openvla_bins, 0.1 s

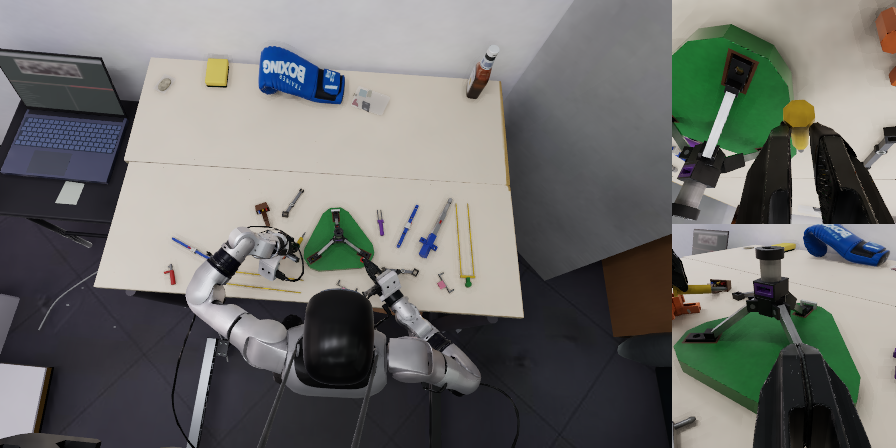R 81 102 1033, -58 -75 32, 81 -55 19, 0. L -112 60 1046, 33 6 94, -85 -42 33, 11. Camera 1079, 1 -33 -94

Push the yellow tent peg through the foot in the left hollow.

128 128 128 128 128 128 0 132 133 124 118 135 120 0
